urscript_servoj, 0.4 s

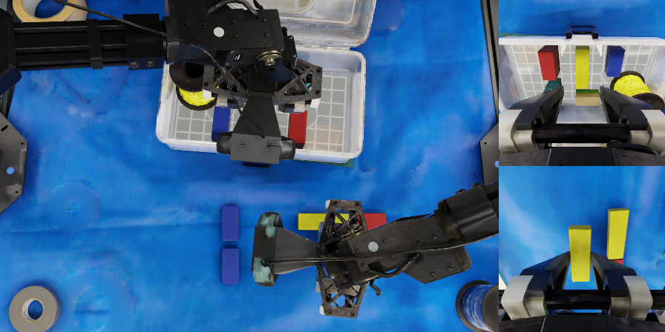R joints 23 15 19 0 58 27, -142 -118 58, 1 -2 -100, 100 -9 2, 26. L joints 10 27 -14 0 76 104, 81 -10 123, 0 0 -100, 8 100 0, 45. Camera -159 6 787, 21 0 -98, 0 -100 0
servoj([0.3952, 0.2592, 0.3322, 0.0078, 1.0095, 0.4695]) # right
rq_move(151) # right
servoj([0.1680, 0.4732, -0.2391, -0.0010, 1.3344, 1.8146]) # left
rq_move(72) # left

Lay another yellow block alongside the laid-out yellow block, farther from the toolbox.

servoj([0.4063, 0.2876, 0.3209, 0.0141, 0.9731, 0.3990]) # right
rq_move(199) # right
servoj([0.1745, 0.5059, -0.2206, -0.0023, 1.3024, 1.8214]) # left
rq_move(69) # left
